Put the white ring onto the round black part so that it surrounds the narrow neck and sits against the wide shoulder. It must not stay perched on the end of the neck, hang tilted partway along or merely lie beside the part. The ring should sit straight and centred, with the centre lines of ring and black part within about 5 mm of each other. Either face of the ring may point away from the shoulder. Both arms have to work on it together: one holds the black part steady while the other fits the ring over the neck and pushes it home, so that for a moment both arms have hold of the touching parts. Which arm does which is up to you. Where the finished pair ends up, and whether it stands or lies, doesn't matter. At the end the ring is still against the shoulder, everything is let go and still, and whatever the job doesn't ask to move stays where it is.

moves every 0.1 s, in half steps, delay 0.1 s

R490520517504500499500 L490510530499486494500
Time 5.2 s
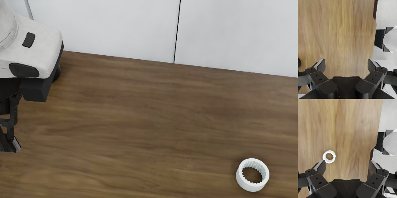C555 R578627308502600497491497400085e564559191 L454623324498600500488500401085e441560205

R478542533508502499500 L481520559498474488500
R463586555506502501500 L466540609500456482500
R447624569 L457562649497444474500
R439656574497504504500 L451580678496434470500
R437672577495504505500 L448594690496428466500
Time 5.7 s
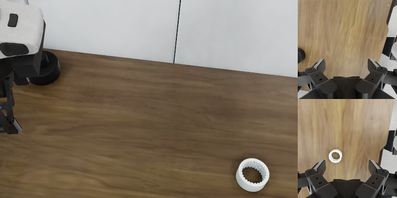C555 R575636316503600503491503400085e564557196 L449627336506600505509505401085e441556213

R443680572493506505500 L448602692500424466500
R447680569493506505500 L450606688502422467500
R453668561495506505500 L451608682508420469500
R456656552495506505500 L452608676510420470500
R463628541497506504500 L451612670514422472500
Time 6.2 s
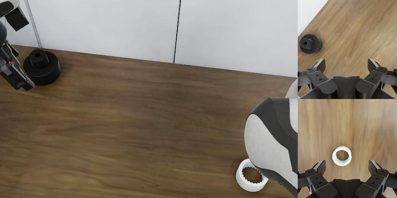C555 R566666328502600502489502401085e566551220 L440644369522596518555503417085e442550244

R468606532497504504500 L451618666517424476500
R477566521 L452618656516430480500
R484534514 L453616647516436484500
R489512509 L464600626513450488500
R489502507 L474586608511462491500
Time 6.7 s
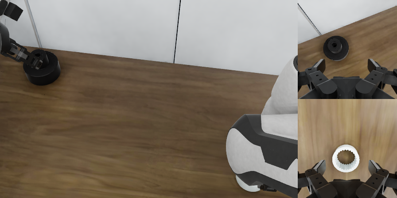C555 R563682333501600500488500401085e567551237 L430663396522589540586501450085e442555270

R491502505 L487556574505476493500
R492504501 L492532547503486496500
R496506499 L493512527502492498500
R498506498 L496504517504494498500
R500506498 L497502510
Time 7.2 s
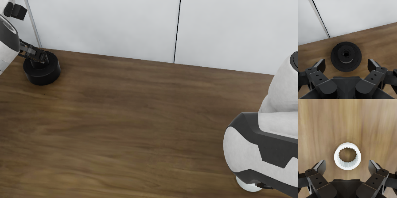C555 R562681333501600501488501401085e567551237 L428672406519587545592501460085e443560282

R500504500 L497506508
L499508506
L499508506
L499508504
L499506504
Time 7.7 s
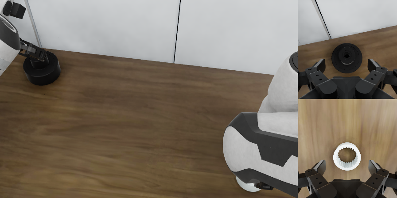C555 R562682333500600500487500401085e567551238 L428672406519587546593500463085e442560283

L499504504
hold
hold
hold
hold
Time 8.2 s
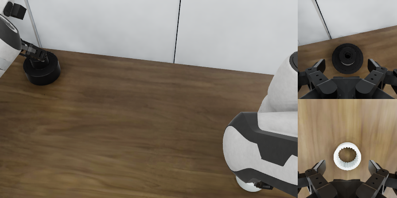C555 R562682333500600500487500401085e567551238 L428672407519587547593500463085e442561284

hold
hold
R502524500 L507518511498500498485
R502550500 L513536523498500498485
R502566498 L516550530498502500486
R503576496 L515560536
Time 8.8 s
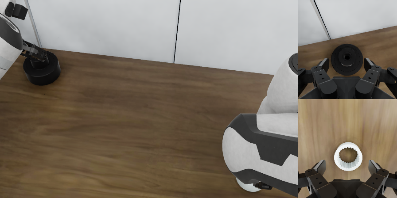C555 R561684334500600501487501401085e567551240 L429674408519587546593500462070e442562285

R505564493 L510552533
R505550495 L506540528
R508528497 L502522518
R510512497 L500506512
R510502497 L499496506
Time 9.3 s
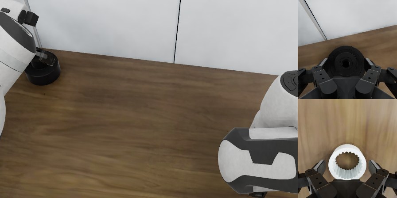C555 R561695334499600499487499401085e567553249 L431683412519587545592500462070e443566292

R510498499 L499494504
R510498499 L500494502
R510498497 L500496500
R510498497
R510498497
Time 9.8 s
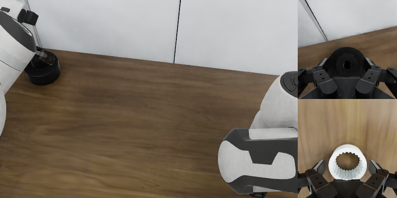C555 R561695334499600500487500401085e568553249 L431683413519587546592500462070e443567293

R507498495
R503498496
R501498496
R501498496
R500496498
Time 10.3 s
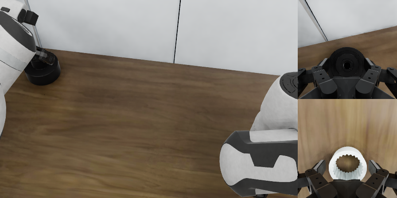C555 R562695334500600500487500401085e568553249 L431683413519587546592500462070e443567293

R500496498
R500496498
hold
hold
hold
hold
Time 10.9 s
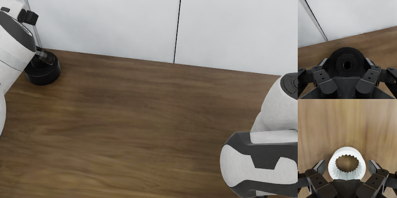C555 R562695333500600500487500401085e568553249 L431683413519587546592500462070e443567293

hold
hold
R498500500500500500460 L500498500502500500460
R500500500500500500460 L500498500502500500460
R500500500500500500460 L502498498500500500460
R498500500500500500471 L502498498500500500466
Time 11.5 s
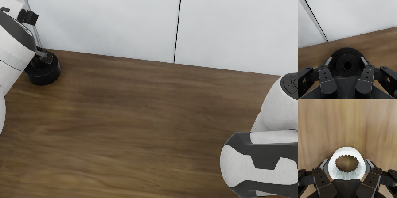C555 R562694333500600500487500401067e568553248 L431682413519587546592500462048e443567293

R500502500500500500475 L502500498500500500478
R498502500500500500475 L501500496498500500478
R498502502500500500475 L499500496498500500478
R498500502
R498500502
R498500502
R498500502
R498500502 L502480488500502500490
R498500502 L508458481500504500490
R498500502 L522440439498518500490
R498500502 L539426398498530500490
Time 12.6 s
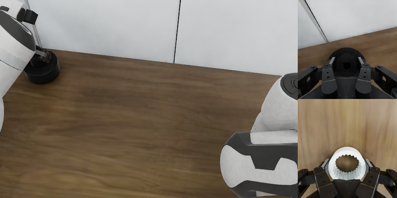C555 R562694333500600500487500401065e568553248 L432679412520586546592500460042e443564288

R498500502 L552436356498542500490
R498500502 L558448327498552500490
R498500502 L561468317500558500490
R500500502 L561484317500562500490
R500500502 L555496336502562500490
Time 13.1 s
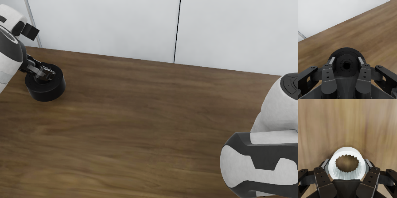C555 R562694333500600500487500401065e568553248 L442671385533587536575499434042e443555270

L552504354502560500490
L543510383504556499490
L536516403504554499490
L523520432502544500490
L514524454502534500490
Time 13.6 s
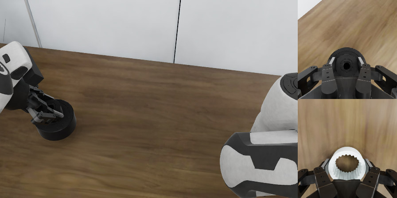C555 R562694333500600500487500401065e568553248 L450674364543587524550499413042e443551256

L503526475502522500490
L499526490502514500490
L496526501500508500490
L495526507
R492474501 L495526511
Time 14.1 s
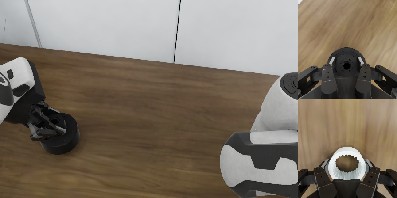C555 R562694333500600500487501401065e567553248 L452678358545587519539500408042e443551256

R484444504 L496528513
R447410513498498500490 L496526515
R410384522498496500490 L496524517
R369384529500490502490 L494520519502500498540
R343398533500486502490 L494518519504498498540
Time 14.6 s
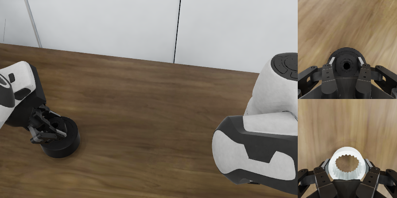C555 R555684337502600500489501401065e566552244 L452680357546587518538499408042e443551257

R329426534499482504490 L495516521504498498540
R327448537497480504490 L494516519504498499533
R328468543495476505490 L475510511505500491521
R327482551492474503490 L454506502508500485507
R328494557492472503490 L432514489513500472500
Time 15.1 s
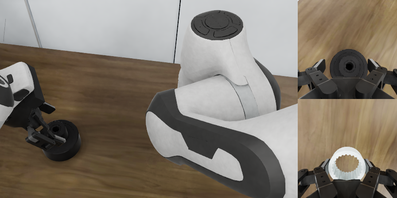C555 R524669344501600504503504400065e561552244 L451680357547586519538500408084e442551258

R326502561492470501490 L419520480513500464500
R325508563492470501490 L431540483515500460500
R323510563492470499490 L448556489515500460500
R326512561492472499490 L476562501513500464500
R332512560494472499490 L494560515512502468500
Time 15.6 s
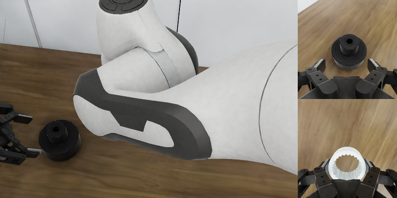C555 R491667353500600503522503402065e554559261 L439683352565571528539500408084e438553262

R352514554494476501490 L501552522507502479500
R369512547494478501490 L501544526504502487500
R400510539494482501490 L497534525503502492500
R422508532496486499490 L497524521503500494500
R452504520496490499490 L496514519
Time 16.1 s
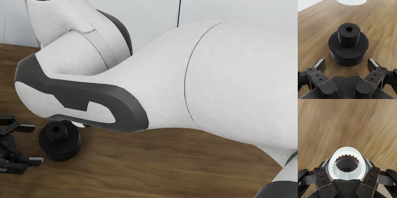C555 R465670362500600502535502407065e544571276 L439692352572563529538499408084e434556273

R473500512496492501490 L496510517
R488496504496494501490 L498506514
R496494501 L498506514
R498494496498494498490 L498506514
R498496496498494498490 L498506514
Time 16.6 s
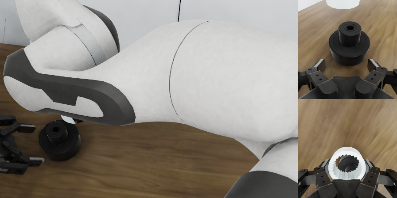C555 R462670364500600501536501407065e542575279 L439692352572563530539499408084e434557275

R496496497498494498490 L498508512
R496498497 L497508508
R496500499 L499506506
R496502501 L501504504
R498504500
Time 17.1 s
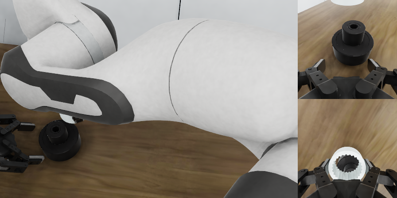C555 R462669363501600500538500408065e542575279 L439693354573561530539500408084e433558277

hold
L502496498
L500496498
L500496498
L500496498
L502496498
L502496498
L502496498
R495500495 L509498493
R489500489 L519500488
R482500484 L528500486
